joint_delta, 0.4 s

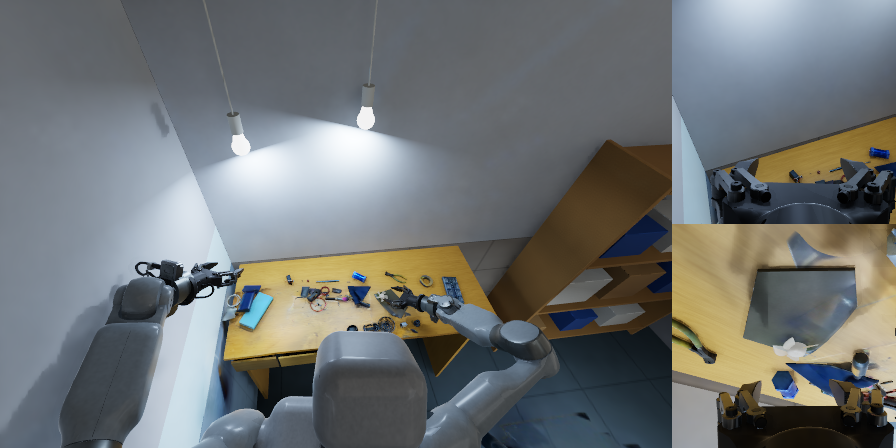R joints 46 33 -122 84 -94 -17 21, 606 -235 62, 56 63 -54, -78 62 -9, 73. L joints 34 74 -6 -115 -136 27 33, 415 334 517, 78 -23 -59, -26 -97 3, 89. Camera -84 11 1212, 70 0 -71, 2 -100 1

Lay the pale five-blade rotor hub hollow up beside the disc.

R435508522467556442515501
